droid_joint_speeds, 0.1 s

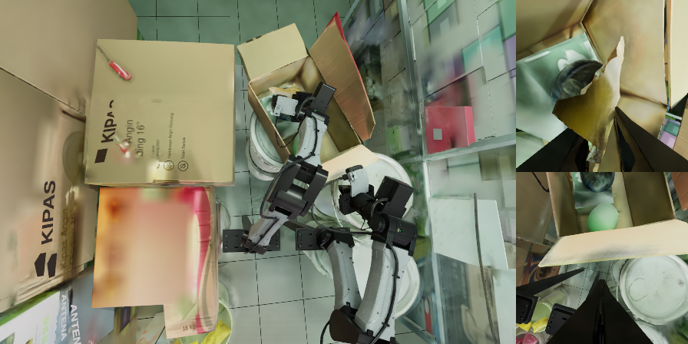R joints -19 46 46 -66 -16 -33, 182 -145 1135, 45 15 -88, 31 -95 0, 0. L joints -24 124 90 -22 -22 -104, 511 -20 1041, 62 14 -77, 79 -9 61, 30. Camera 148 187 1840, 12 -9 -99, 0 -100 9

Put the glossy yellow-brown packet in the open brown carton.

[0.00, 0.00, 0.00, 0.00, 0.00, 0.00, 1.00, 0.00, 0.02, 0.05, -0.04, 0.00, 0.00, 0.73]
